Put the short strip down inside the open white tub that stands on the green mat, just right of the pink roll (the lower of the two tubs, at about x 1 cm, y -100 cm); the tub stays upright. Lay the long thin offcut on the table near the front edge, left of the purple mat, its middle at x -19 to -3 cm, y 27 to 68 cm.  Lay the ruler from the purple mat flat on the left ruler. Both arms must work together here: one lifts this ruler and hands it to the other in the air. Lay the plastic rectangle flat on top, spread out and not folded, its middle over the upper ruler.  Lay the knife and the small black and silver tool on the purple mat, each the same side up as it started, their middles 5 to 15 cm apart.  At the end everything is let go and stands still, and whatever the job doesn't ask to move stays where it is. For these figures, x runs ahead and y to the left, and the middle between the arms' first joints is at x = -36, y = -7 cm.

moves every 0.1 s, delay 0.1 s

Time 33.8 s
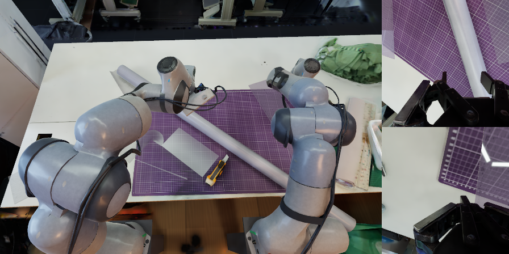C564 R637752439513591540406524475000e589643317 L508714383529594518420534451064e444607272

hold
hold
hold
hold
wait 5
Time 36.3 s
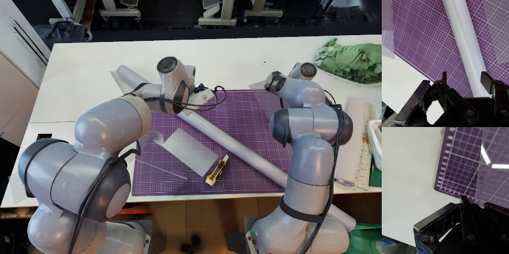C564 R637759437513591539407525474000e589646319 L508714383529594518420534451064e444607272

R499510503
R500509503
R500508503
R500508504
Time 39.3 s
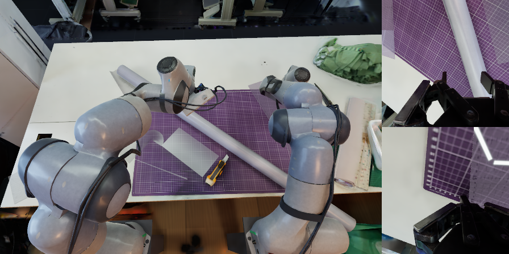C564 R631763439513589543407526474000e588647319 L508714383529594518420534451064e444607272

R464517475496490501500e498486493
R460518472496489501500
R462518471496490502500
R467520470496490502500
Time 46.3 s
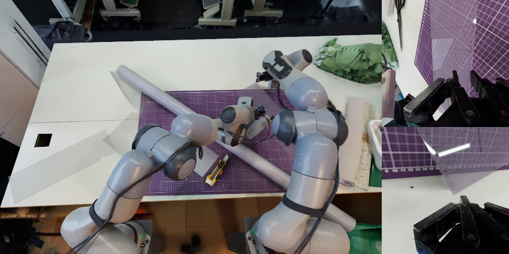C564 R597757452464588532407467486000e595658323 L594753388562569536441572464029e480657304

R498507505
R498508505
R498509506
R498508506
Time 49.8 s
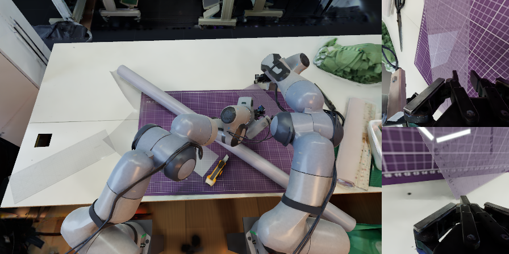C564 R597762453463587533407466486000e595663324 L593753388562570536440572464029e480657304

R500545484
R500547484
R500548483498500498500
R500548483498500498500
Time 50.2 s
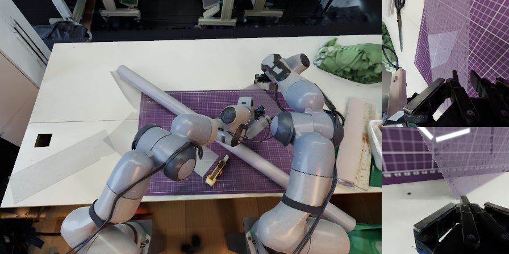C564 R596762454462586534407465486000e596663324 L593753388562570536440572464029e480657304

R500549482497499497500
R500550481497499497500
R500551481497499497500
R500552481497499497500
R500553480497499497500
R500554480497499497500
R500554480497499497500
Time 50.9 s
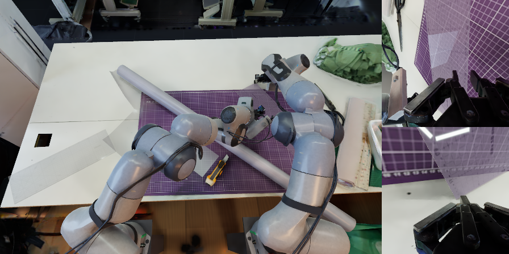C564 R596762454462586534408465485000e596663324 L593753388562570536440572464029e480657304

R500555480497499497500
R500555480496499497500
R500556479496500497500
R500557479496500497500
R500557479496500497500 L500502502
R500558479496499497500 L500505503500500501500
R500558479496499497500 L500505503
R500558479496499497500 L500507504499500502500
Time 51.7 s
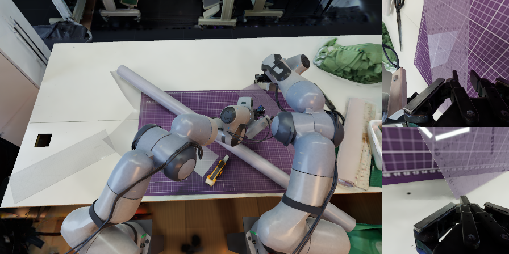C564 R596762454462586535408465485000e596663324 L593754388561570537440571464029e480657304

R500559478496499497500 L501508505
R500559478496499497500 L502507506
R500560478496499497500 L503507507
R500560478496499496500 L503509508499499500500
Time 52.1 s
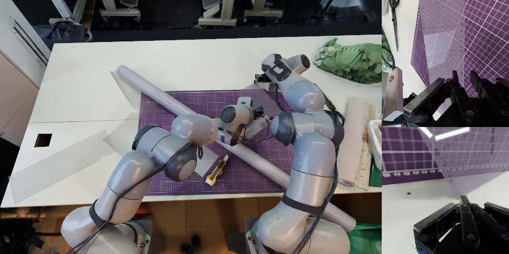C564 R596762454461586535408464485000e596663324 L592755388560571536438570464029e481657304

R500560478496499496500 L504509507
R500560478496499496500 L505510508
R500561478496499496500 L505512508499499500500
R500561478496499496500 L506511508
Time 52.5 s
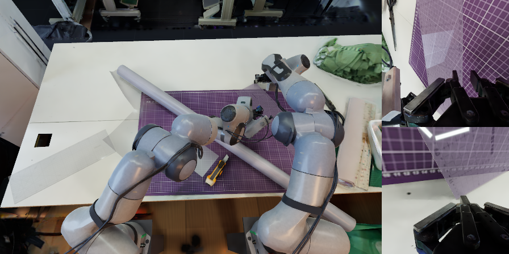C564 R596762454461585535408464485000e596663324 L591757389559572535437569464029e481658304

R500561478496499496500 L506510507
R500561478496499496500 L506509506
R500561478496499496500 L506509505
R500561478496499496500 L506510505
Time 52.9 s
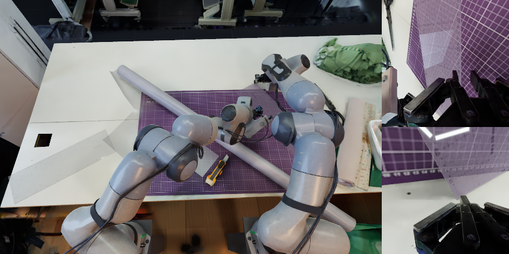C564 R596762454461585535408464485000e596663324 L591758390559573535437568463029e481659304

R500561478496499496500 L506510505
R500561478496499496500 L506510506
R500561478496499496500 L506510506
R500561478496499496500 L506509506
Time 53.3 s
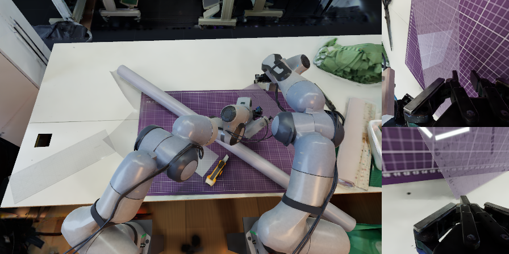C564 R596762454461585535408464485000e596663324 L591760390558573535437568463029e482660304

R500561478496499496500 L506509505
R500561478496499496500 L506509505
R500561478496499496500 L506509505
R500561478496499496500 L506509505
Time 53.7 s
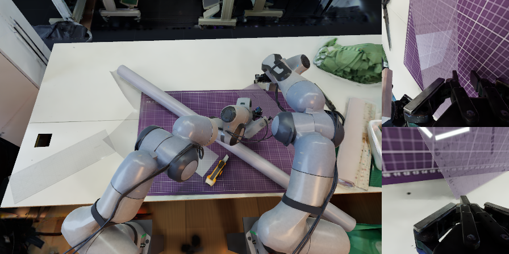C564 R596762454461585535408464485000e596663324 L591761390558573535437568463029e482661305

R500561478496499496500 L506509506
R500561478496499496500 L505510506
R500561478496499496500 L505511505
R500561478496499496500 L505512505
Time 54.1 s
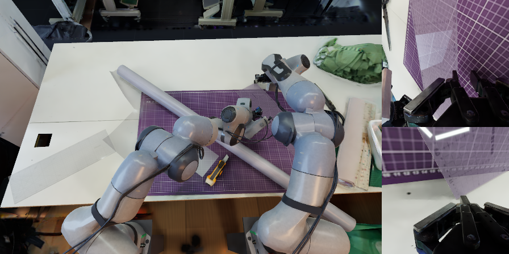C564 R596762454462585535408464485000e596663324 L592761390558573535437568463029e482661305

R500561478496499496500 L504514505
R500561478496499496500 L504515504
R500561478496499496500 L504515504
R500561478496499496500 L500500500500500500500
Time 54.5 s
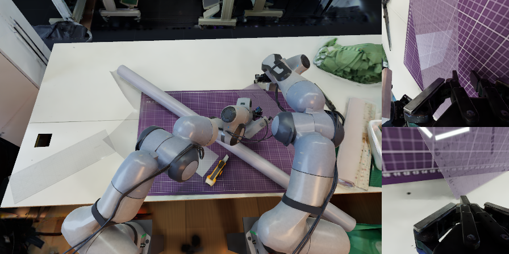C564 R596762454462585535408465485000e596663324 L592761390559573535437568463029e482662305

R500561478496499496500
R500561478496499496500
R500561478496499496500
R500561477496499496500 L503500502
R500561477496499496500 L505500503
R500561477496499496500 L508501505
R500561477496499496500 L510501507
R500561477496499497500 L512501508
R500561477496499497500 L513502510
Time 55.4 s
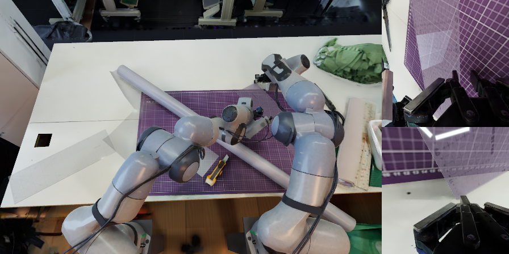C564 R596762454462585535408465485000e596663324 L593760390558574535436568464029e483662304

R500561477496499496500 L514504510
R500561477496499496500 L515506511500498497500
R500561477496500496500 L515507511500498497500
R500561477496500496500 L515508511500498497500
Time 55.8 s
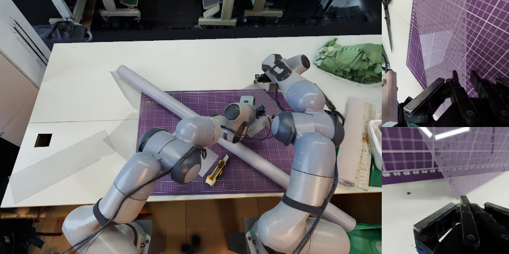C564 R596762454461585535408464485000e596663324 L596759392558573535436568464029e484664303

R500561477495499496500 L512508510
R500561476495499496500 L509507509
R500561476495499496500 L507506508
R500562476495499496500 L505505507
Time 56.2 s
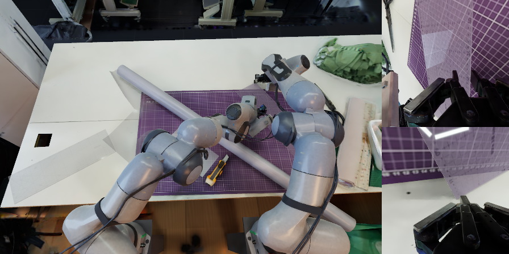C564 R596762454461585536408464485000e596663324 L597760393559573535437568464029e485667303

R500562476495499496500 L504505506499499498471
R500562476495499496500 L504504505499499498471
R500562476495499496500 L504503504500499499472
R500564474495499496500e498519504 L504497505501499498488
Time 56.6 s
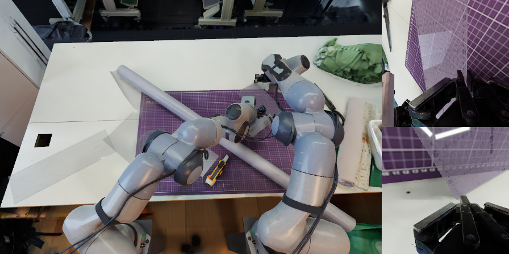C564 R596761455462585537408465485000e596663324 L598762394558573535437568462011e486669303

R500570471494499496500e498519505 L503496502501500499490
R500568472494499496500 L501497501501501500490
R500566471494498496500 L499498501501501500490
R500566471494498496500 L499498501
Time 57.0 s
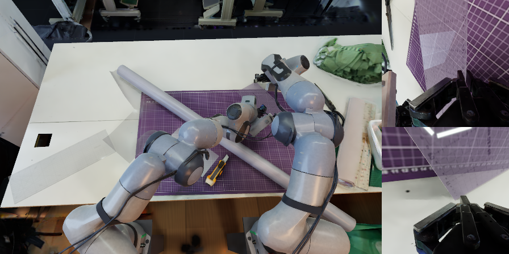C564 R596762455462585537408465485000e596663324 L599762394559573535439569461011e486670303

R500565471494498496500 L499498501
R500565472494498496500 L499498501
R500565472494499496500 L499498501
R500565472494499496500 L499498501
R500564472494499496500 L499498501
R500564472494498496500 L499498501
R500564472493498496500 L499498501
R500564472493498496500
R500564472493498496500
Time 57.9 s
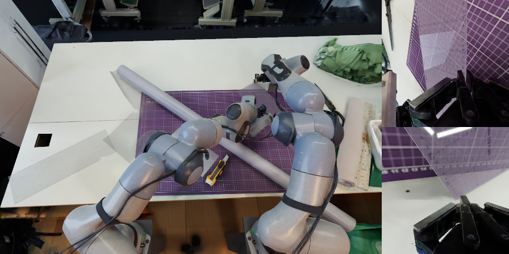C564 R596762455462585537408465485000e596663324 L599762394559572535438569462011e486670304

R500564472493498496500
R500564472493498496500
R500552474493498496500
R500541476493498496500
R499529478493498496500
R499518480493498496500
R499504482493498496500
R499490483493498496500
R502474479494499497500
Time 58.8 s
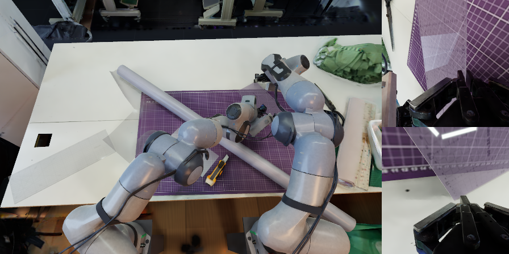C564 R596761455462585536408465484000e596662324 L599761395560572536438570463009e486670304

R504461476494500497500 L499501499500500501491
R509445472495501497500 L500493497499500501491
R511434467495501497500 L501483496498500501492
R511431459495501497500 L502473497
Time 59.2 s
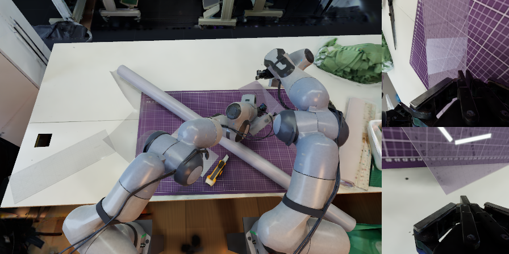C564 R597748453461585535408465483000e596653321 L599759396560571537439570464008e486669304

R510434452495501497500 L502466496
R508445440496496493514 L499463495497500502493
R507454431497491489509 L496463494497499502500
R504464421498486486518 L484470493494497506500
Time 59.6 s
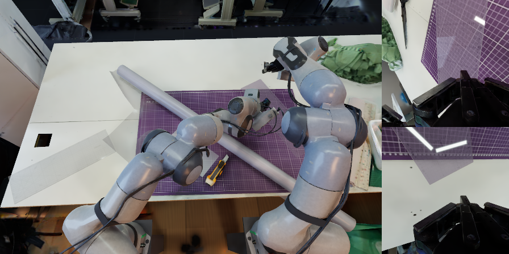C564 R600729445463587534407468481012e595637312 L601746398562569537439572466000e485664303

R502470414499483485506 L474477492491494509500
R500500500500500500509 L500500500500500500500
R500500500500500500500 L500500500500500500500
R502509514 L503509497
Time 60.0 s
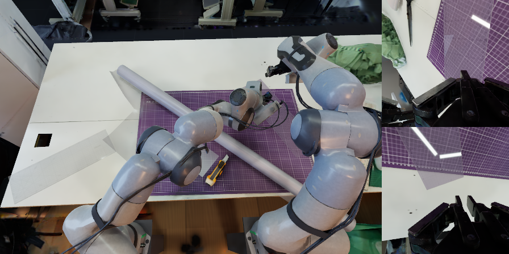C564 R600720433466589530408475471018e593626304 L599739399560571537437570467000e484658302

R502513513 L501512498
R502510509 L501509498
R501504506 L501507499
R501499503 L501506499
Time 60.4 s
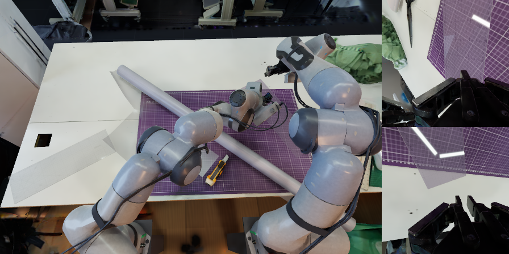C564 R600724436466589530408474471018e594628306 L599740399560571537437570467000e484659302

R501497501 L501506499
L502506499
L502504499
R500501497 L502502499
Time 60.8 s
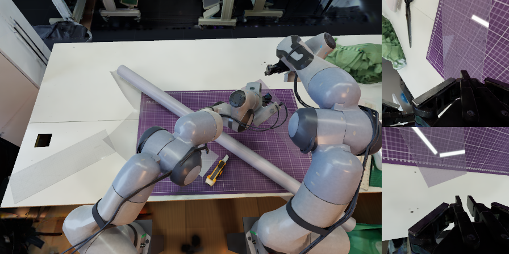C564 R600724437466589531407474473018e594629307 L599742399559571537437570466000e484659302

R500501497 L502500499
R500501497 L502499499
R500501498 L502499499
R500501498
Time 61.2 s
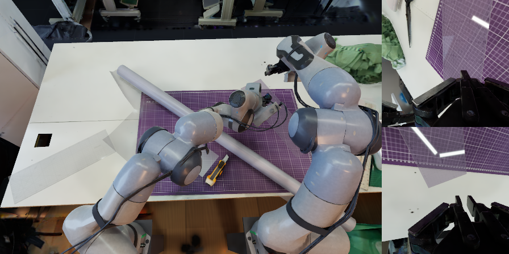C564 R600724436466589531407473473018e594629307 L599742399560571537438570465000e484659302

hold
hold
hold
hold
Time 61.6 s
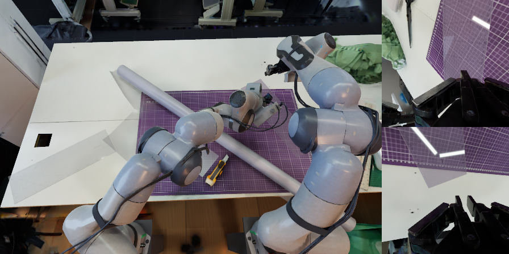C564 R600724436466589531407473473018e594629307 L600742398560571537438570465000e484659302

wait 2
R497515517503496496494 L485499489500500500514
R494530535506493492494 L472498476499501500506
R492543553510489489488 L459497463498502501511
R492553567512487486494 L448495452497504502500
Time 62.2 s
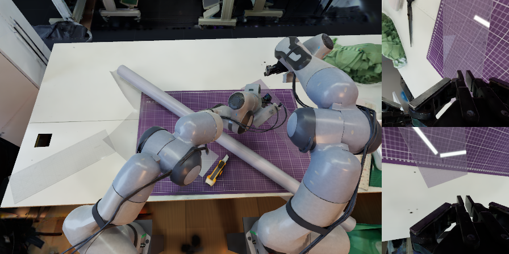C564 R598728440467589532408477469012e593634310 L597743397561570538440572465007e482656302

R494556571512486485489 L442491446497504503510
R496554572513486484494 L439489442497505503506
R500547561511489488493 L438490439497505503511
R502540549509491491500 L438491437498505503506
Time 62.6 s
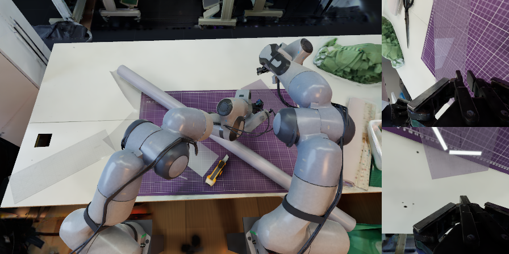C564 R595745456474589537410492457001e591650320 L585741386562570535440572464017e472645303

R505535535507494494500 L438492437498505504511
R507531525505496495500 L439493438498505504506
R507519518504497496500 L453494450499505504505
R506509514504497497500 L467494463500504504500
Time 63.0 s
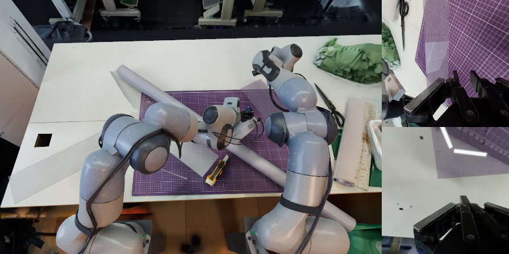C564 R594756461476589538411495454000e590663325 L571740374563571532439570463028e461635303

R506501512504498497500 L479495474501504503500
R506497510504498497500 L488495481502504502500
R506497509503498497500 L492496483501504502500
R506498508503498498500 L492496485501504502500
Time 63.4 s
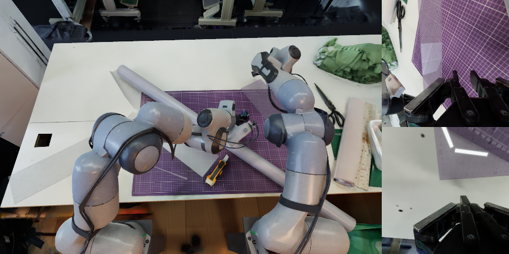C564 R595756463476589539411497454000e590666325 L568740371562572531438570464028e457631302

R504499507502498498500 L492497487501503502500
R504501505 L492498489501502502500
R502502503 L494500493
R501502502 L497501496
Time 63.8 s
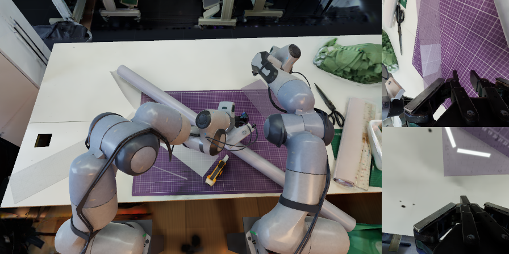C564 R596756464478589540412500452000e591667325 L566739368562572531436569466028e456630301

hold
L502501501
L502501502
R499499499 L502501502
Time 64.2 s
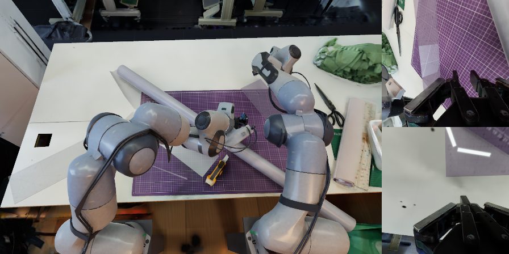C564 R596756465477589541412500452000e591668326 L566739367562573531435569467028e456629300

L502501502
L502501502
L502501502
L502501502
L502501502
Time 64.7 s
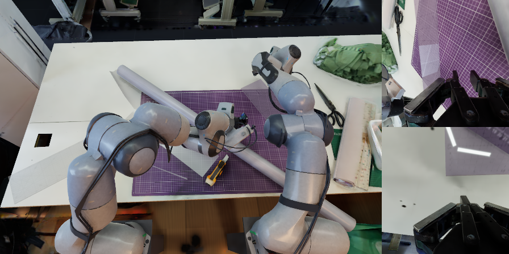C564 R596756465477588541412500452000e591668326 L566738367562573531436569466028e456629300

L502501502
L502501502
L502501502
L502501502
L502501502
L502501501
L502501501
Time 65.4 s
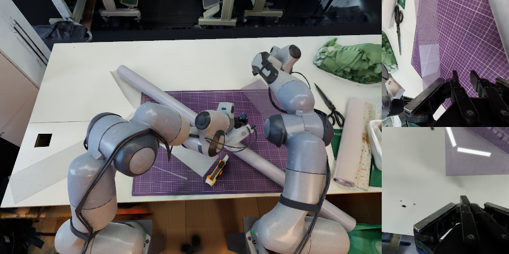C564 R596756465477588541412500452000e591668326 L566739368562572531436569466028e456629300

hold
hold
hold
hold
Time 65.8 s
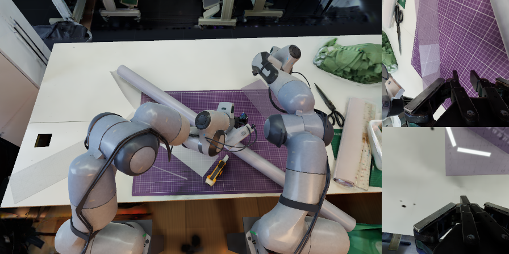C564 R596756465477589540412499452000e591668326 L566739368562572531436569466028e456630301

hold
R499502498
R499505497
R499505497
R498507497
R498507497
R498506499502499500500
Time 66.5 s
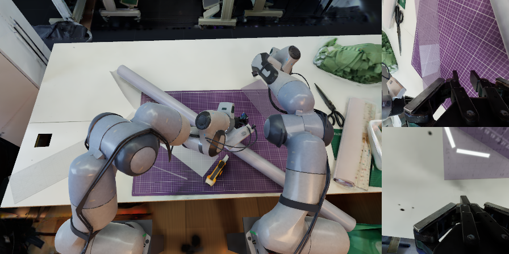C564 R596758463477589539412498452000e591668326 L566739368562572531436569466028e456630301

R498506499
R497507500
R498505500
R498505500
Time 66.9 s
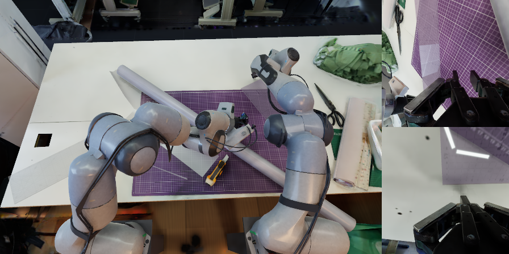C564 R595761462477589539413499451000e591668326 L566739368562572531436569466028e456630301

R498506500
R498505500
R499504501
R499503502
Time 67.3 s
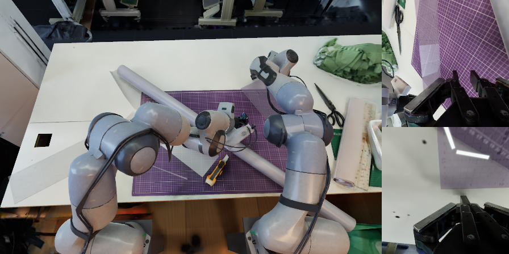C564 R595763462477589539413499451000e591668326 L566739368562572531436569466028e456630301

R500503503
R500503503
R500504504
R500505504503500501500
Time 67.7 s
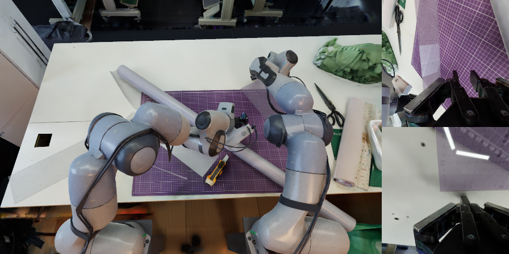C564 R595763461477589538413499451000e591668326 L566739368562572531436569466028e456630301

R500505505503500501500
R500506505503500501500
R500507505503501501500
R500509505503501501500
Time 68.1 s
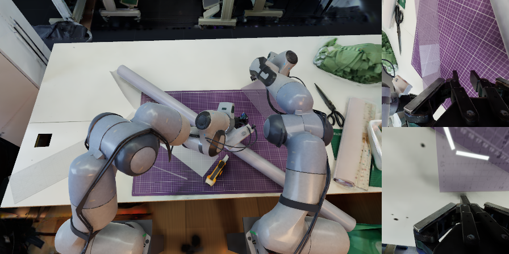C564 R595763461477589538413499451000e591668326 L566739368562572531436569466028e456630301

R500510505503501501500
R500511505503501501500
R500513505503501501500
R500514504
R500500500500500500500
hold
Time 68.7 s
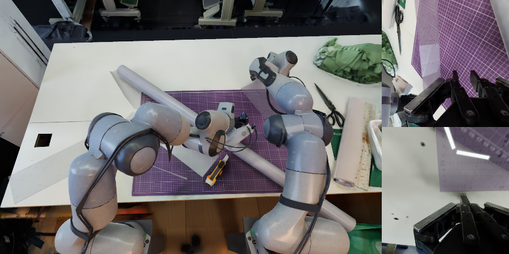C564 R595763461477589539413500451000e591668326 L566739368562572531436569466028e456630301

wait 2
R500504498
R501509497
R504510494
R507512490501500500500
R511512486502500501500
R514513481
R516513477501502501500
R516512474
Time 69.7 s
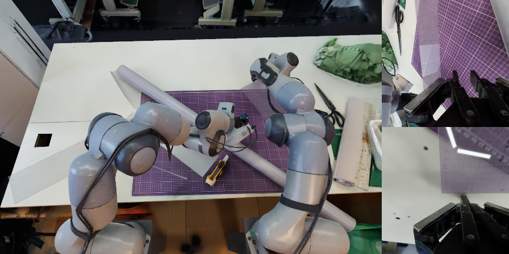C564 R597763460477588541413501450000e592665325 L566739368562572531436569466028e456630301

R514509473500503501500
R513511472500503501500
R509510476
R508512477
